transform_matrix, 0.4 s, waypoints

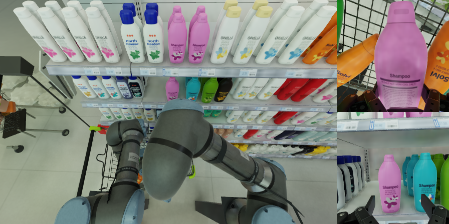R 498 -8 116, 100 0 0, 0 -100 -2, 88. L 290 180 -649, -24 -17 -96, 43 -90 6, 76. Camera 68 2 755, 52 4 -85, 4 -100 -2
right matrix: -0.001 0.005 1.000 0.498 -0.016 -1.000 0.005 -0.008 1.000 -0.016 0.001 0.116; gripper: 0.088
left matrix: 0.872 0.428 -0.237 0.290 0.395 -0.902 -0.173 0.180 -0.288 0.058 -0.956 -0.649; gripper: 0.076

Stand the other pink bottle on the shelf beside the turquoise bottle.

right matrix: -0.002 0.005 1.000 0.498 -0.018 -1.000 0.005 -0.008 1.000 -0.018 0.002 0.116
left matrix: 0.455 0.830 -0.322 0.289 0.848 -0.515 -0.129 0.179 -0.273 -0.214 -0.938 -0.586; gripper: 0.036
